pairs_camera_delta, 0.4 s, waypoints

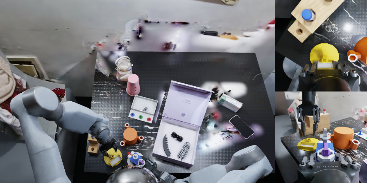R -7 369 1289, -71 -33 62, 64 -67 38, 48. L -138 340 1299, 13 63 76, 79 -53 30, 42. Camera 1344, 1 -49 -87

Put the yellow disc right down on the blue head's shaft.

R: position x=+0 y=+0 z=+0 grip=-43 | L: position x=+1 y=+15 z=+18 rotation rx=-0.2 ry=-0.2 rz=+0.2 grip=-1
